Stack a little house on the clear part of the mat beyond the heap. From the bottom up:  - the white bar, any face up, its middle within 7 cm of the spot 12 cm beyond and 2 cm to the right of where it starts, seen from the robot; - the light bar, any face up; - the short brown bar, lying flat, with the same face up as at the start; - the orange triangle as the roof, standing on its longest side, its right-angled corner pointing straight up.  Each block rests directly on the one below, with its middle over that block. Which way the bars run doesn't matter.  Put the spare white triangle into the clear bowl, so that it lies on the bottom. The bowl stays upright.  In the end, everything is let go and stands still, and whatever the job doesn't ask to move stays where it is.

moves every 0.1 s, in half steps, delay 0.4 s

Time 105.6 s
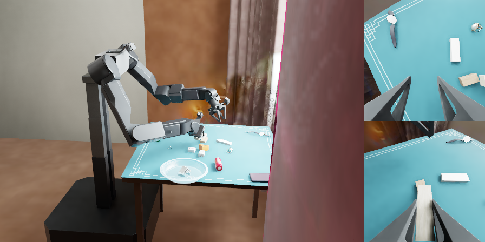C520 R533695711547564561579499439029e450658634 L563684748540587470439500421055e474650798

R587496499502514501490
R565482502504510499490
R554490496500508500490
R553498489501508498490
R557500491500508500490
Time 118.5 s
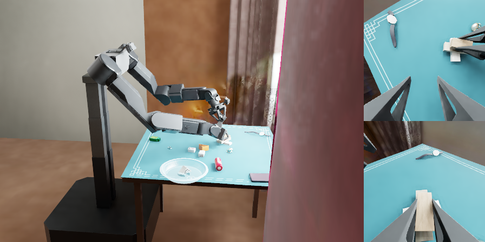C520 R566697713566551554564500423028e469649653 L563684748540587470439500421055e474650798

R505486517
R504484518
R505484517
R504484518
R504484518
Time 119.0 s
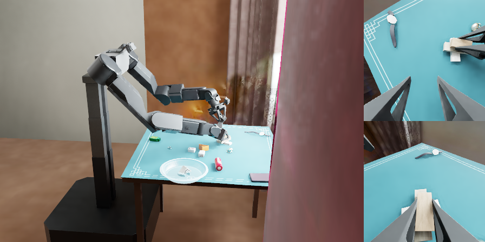C520 R566697713566552554563500423028e470649653 L563684748540587470439500421055e474650798

R504484518
R504484518
R504484518
R505484517
R505490510
R503494503
R502496501
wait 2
R495502496
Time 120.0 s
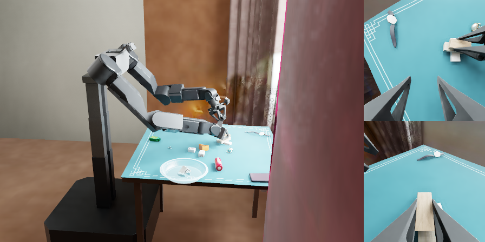C520 R567696716566551555564500423028e470649654 L563684748540587470439500421055e474650798

R488504492
R488510492
R490516492
R492524487
R493524485
R493524485499502502528
R493522485499502502528
R493520485497502503521
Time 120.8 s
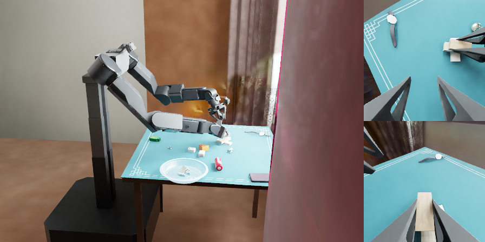C520 R566694717566549557565500424028e469649654 L563684748540587470439500421055e474650798

R493522485
R492502487
R491486488
R476468477497496503500
R463462468496488505500
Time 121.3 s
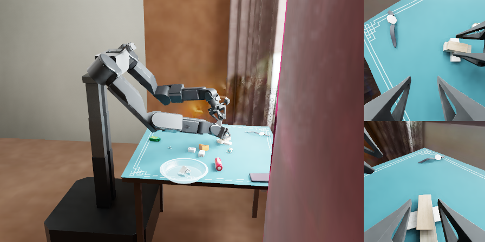C520 R566695717566549556565499424055e469650652 L563684748540587470439500421055e474650798

R448472449492482506513
R443488441487480508513
R455494458492484504507
R452498462492482506513
R438504461488478510513
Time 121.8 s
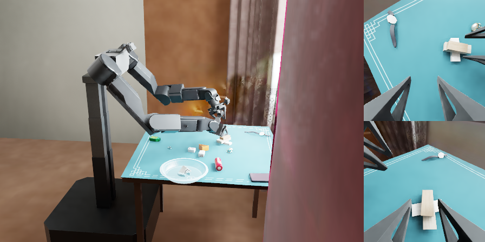C520 R560690712558557558571499430060e466650646 L563684748540587470439500421055e474650798

R453504460489484507508
R450512455487482508513
R438516461486476510513
R451508463489482507508
R461510461489488507500
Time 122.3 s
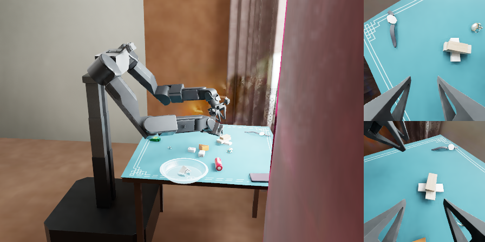C520 R548687702545565561582497443079e462649634 L563684748540587470439500421055e474650798

R461512473492486506500
R462512476492486504500
R469512474492490506500
R476510479494494504500
R485512488
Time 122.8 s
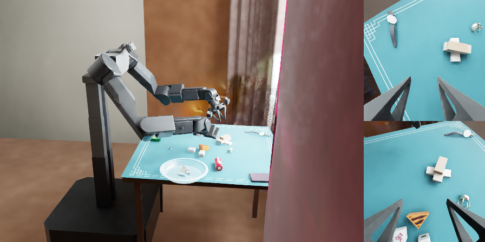C520 R536690695529574561591499458091e459647626 L563684748540587470439500421055e474650798

R488516492
R489520490
R488526487
R486530486
R484534486496500505500
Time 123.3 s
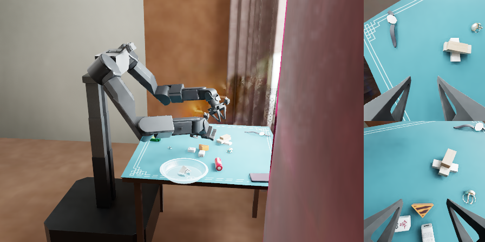C520 R534691693526576560592499462091e458646624 L563684748540587470439500421055e474650798

R486532485496500505500
R488524485
R490520486
R490518488
R490518488
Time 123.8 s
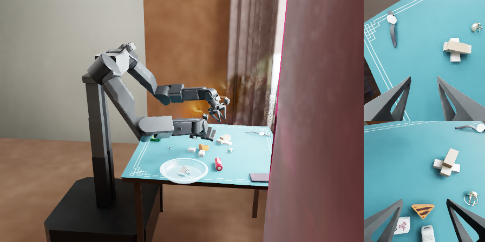C520 R533693693526576560593498463091e458646624 L563684748540587470439500421055e474650798

R490518488
R490518488
R490518488
R491516488
R497510490
R499504497
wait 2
